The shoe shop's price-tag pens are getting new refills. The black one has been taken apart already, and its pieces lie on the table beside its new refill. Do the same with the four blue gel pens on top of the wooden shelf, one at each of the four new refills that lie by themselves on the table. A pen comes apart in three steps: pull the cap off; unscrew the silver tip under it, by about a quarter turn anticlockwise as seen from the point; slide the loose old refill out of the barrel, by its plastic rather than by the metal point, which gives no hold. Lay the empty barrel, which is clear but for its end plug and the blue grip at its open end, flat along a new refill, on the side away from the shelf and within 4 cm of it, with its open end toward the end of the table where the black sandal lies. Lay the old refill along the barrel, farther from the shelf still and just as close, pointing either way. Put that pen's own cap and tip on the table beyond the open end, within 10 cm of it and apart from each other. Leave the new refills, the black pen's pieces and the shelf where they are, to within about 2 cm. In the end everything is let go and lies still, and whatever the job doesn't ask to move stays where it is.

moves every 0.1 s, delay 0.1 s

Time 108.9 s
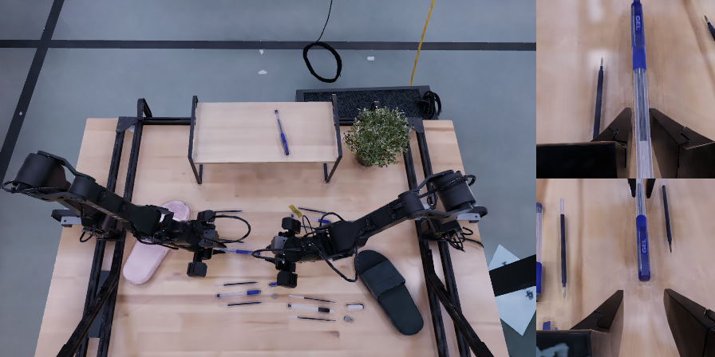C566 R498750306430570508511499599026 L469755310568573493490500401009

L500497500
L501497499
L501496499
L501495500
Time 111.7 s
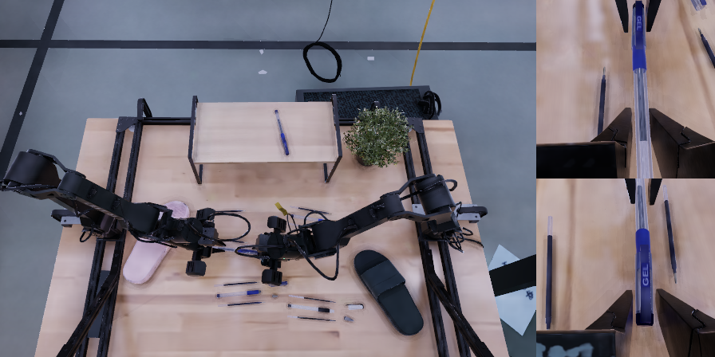C566 R489753307430570508511499599014 L469751310568573493489500401009

R505500499500500500487 L495500500
R510500499500500500487 L490500501
R514502499 L487502501
R514503499 L486503501
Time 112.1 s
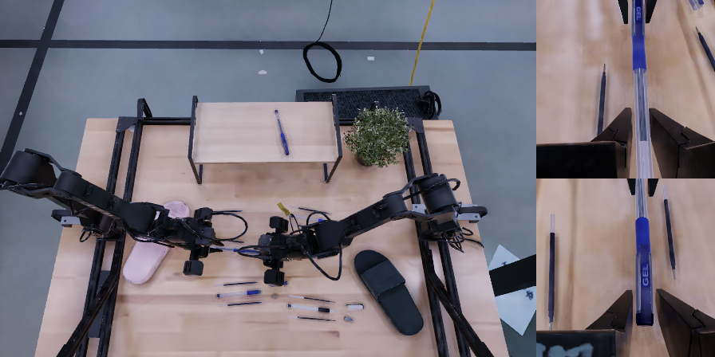C566 R491753307429570508511499599014 L467750310568573493489500401009

R511505501 L492501501
R508510502 L497501500
R505509502 L499500500
R505508505 L500500501
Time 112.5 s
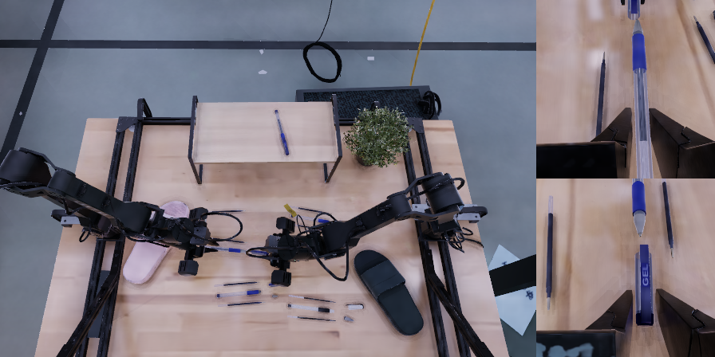C566 R495755307429570509511499599014 L464751310568573493489500401009

R505508508 L501500502500501500492
R504507507 L501500502
R503507508 L501501501
R504508509500501499490 L502501502
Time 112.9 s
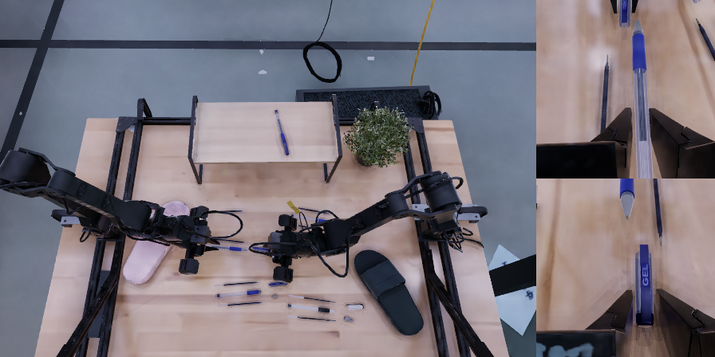C566 R497757310429570509511499599014 L465750311568573493489500401009

R504506508 L501501502
R502505504 L501500502
R500506501 L501501501
R500504500500500500514 L502501502
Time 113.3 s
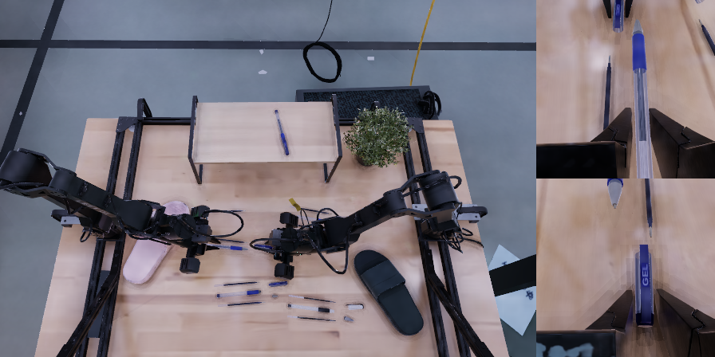C566 R497760312430571509512499599014 L466750312568573493489500401009

R501501500500500500511 L502501502
R502499500500500500509 L501500501506500500492
R502496500 L500500500512500499492
R499493498494499500500 L500500501514500499492
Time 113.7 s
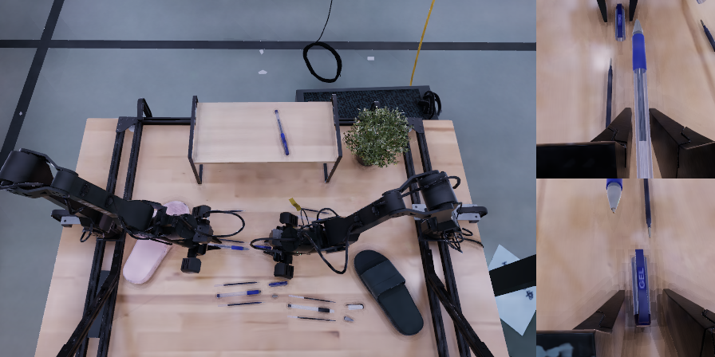C566 R497760313429570509512499599024 L466750312568573493488502401009

R497490497489499501500 L500501501512499499492
R497490498488499501500 L500500501509499499492
R496493497490500501500 L500501501508500499492
R494496496490500501500 L500500501508500499492
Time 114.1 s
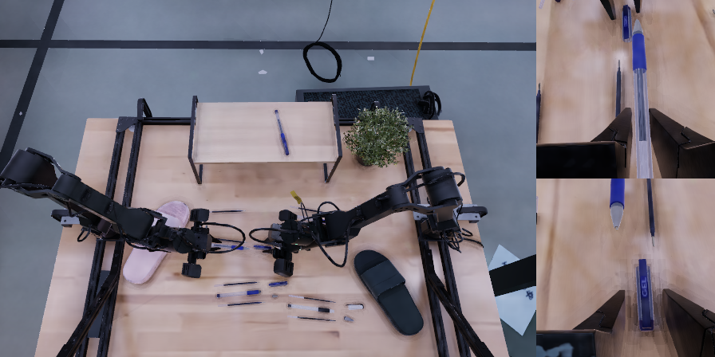C566 R497757312429570501512510599024 L466750312570571506489519402009

R493496495490500501500 L499501500508500500492
R494497496492499501500 L500500500507499500492
R494497497493499501500 L500500500506499500492
R495498498493500501500 L500501501506500499492
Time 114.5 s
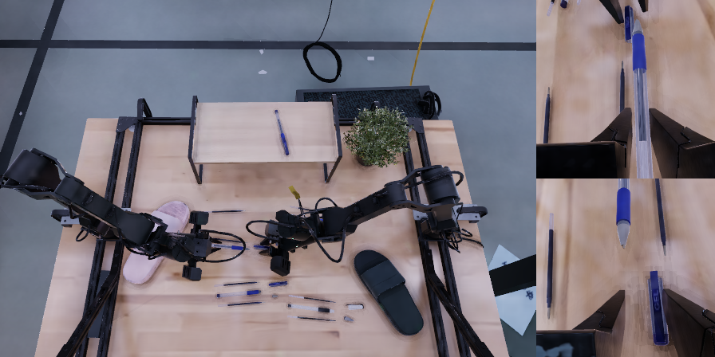C566 R494755310428569492511524596024 L466750312570570514489530405009

R495498497493500501500 L500501501505500499492
R496499498494500501500 L499501501504500500492
R496499498495500500500 L499501500504500500492
R496499497495500500500 L500500500504500500492
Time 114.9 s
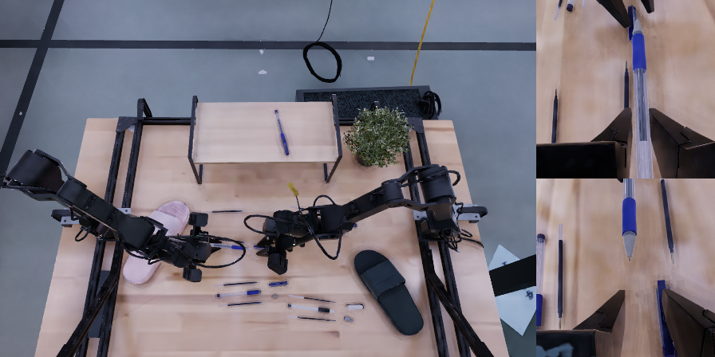C566 R492755309427567486511532594024 L466751312571568518490536407009

R497499498496500500500 L500500500503499500492
R498498499496499501500 L500500500503500500492
R497497500496500501500 L500500500504500500492
R497497499495500501500 L499501501504500500492
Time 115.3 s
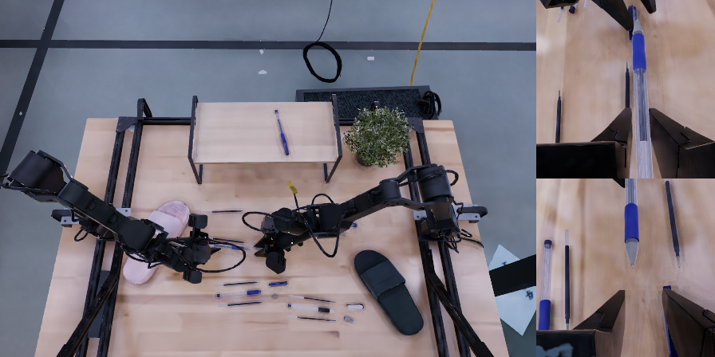C566 R491754309426565482511538592024 L466751312571567522490540409009

R497497498495500500500 L500500500504500499492
R497497498495499500500 L499501500504500500492
R497496499495499501500 L500500500504500500492
R498498499495500501500 L500500500504500500492
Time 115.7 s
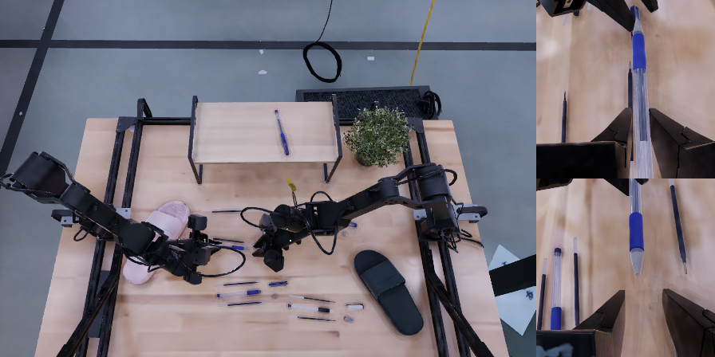C566 R490753308426563478511544589024 L466751312572565525490545411009

R498498498496500500500 L500500501504499500492
hold
hold
hold
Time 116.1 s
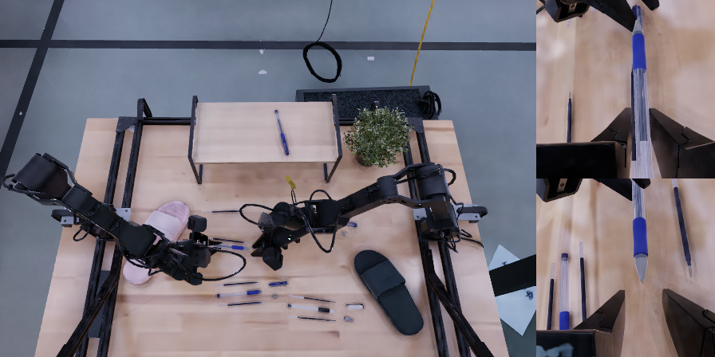C566 R489752308426562475511548587024 L466750312572564528491549413009

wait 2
R497500500
R493499499
R490497500
R490498501
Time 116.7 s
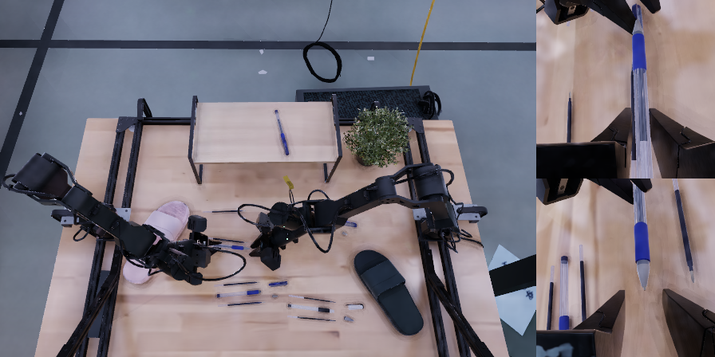C566 R488752308426562475511548587024 L466751312572564528491549413009

R492498500
R494498501
R496499500
hold
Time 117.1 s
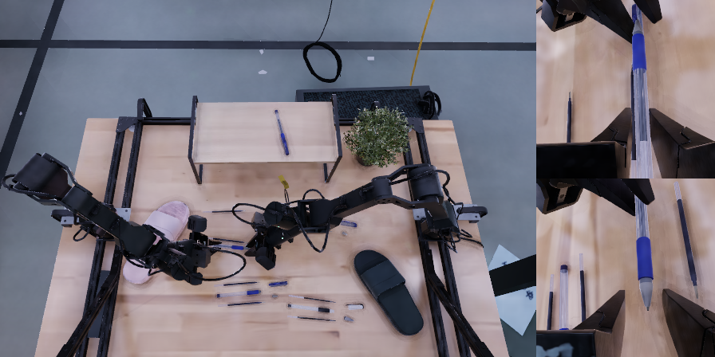C566 R484752308426562475511548587024 L466751312571564529491549413009

R499500500500500501476
R499499501500500501476
R500500501500500500487
R500500499500500500493
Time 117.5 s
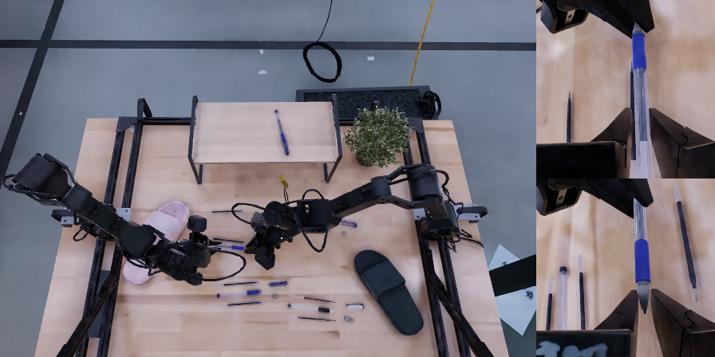C566 R484752308426562475511548587008 L466751312571564528491549413009

R500500500509500500493 L500500499491501500492
R500500501517500499493 L500500499483501501492
R500500500521500498493 L500500500479501502492
R500499501521501498493 L500500499480501502492
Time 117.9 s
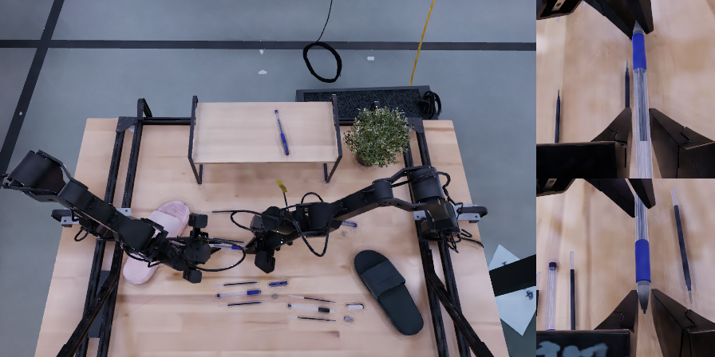C566 R484752309427566484511534593008 L466751312571568518489536407009

R501499501520501498493 L500500499480500502492
R501500501520501498493 L500500499480500502492
R500499501520501498493 L500500500479501502492
R500499500521501498493 L499500500479501502492
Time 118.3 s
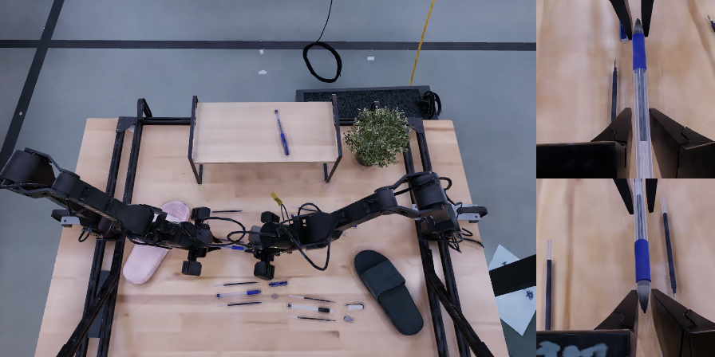C566 R484752309429570504512506599008 L466751312569573498489508401009

R500500501521501498493 L499500499479501503492
R500500500521501498493 L500500499480501502492
R500499501520500498493 L500500500480501502492
R500499501520501498493 L499501500480500502492
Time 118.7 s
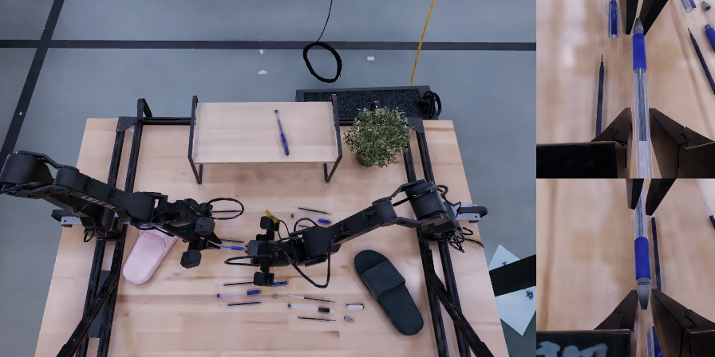C566 R485752310431568525512477597008 L466751312566571476488478403009

R500499500520501498493 L500500500479500502492
R500499499521501498493 L500500500479501502492
R504499499512500499493 L500499500488501501492
R509500499504499500493 L501499500497500500492
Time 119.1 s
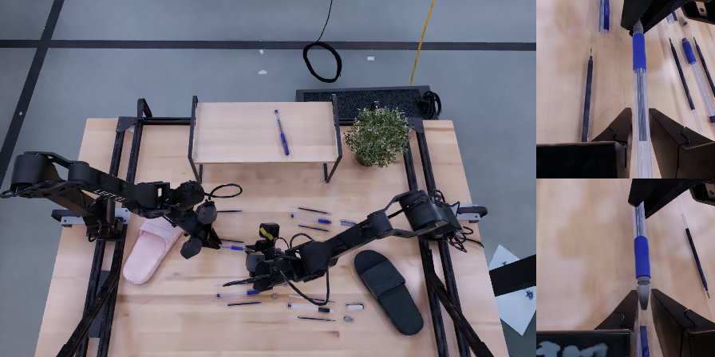C566 R485752310434562542511453588008 L466751312564564458488454412009

R511501498
R511500498
R509503498493500501493 L501499500504500500492
R506507499487500501493 L501499500509500499492
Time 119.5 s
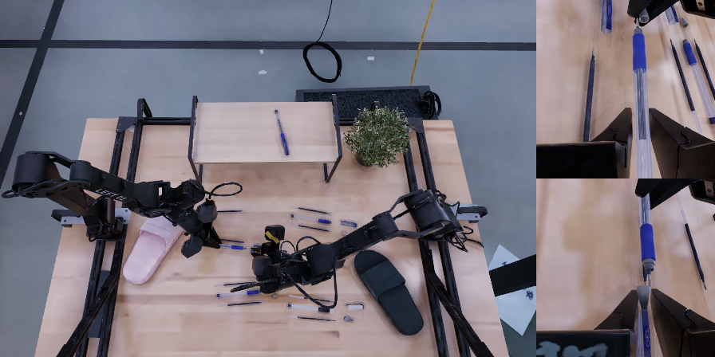C566 R488752309433561543509450586008 L466751312564564457489452413009

R505509499483500501493 L500500500512499499492
R504507497483499502493 L499501501513500499492
R503507497483500502493 L500500500512500499492
R503507496483500502493 L500499500512500498492
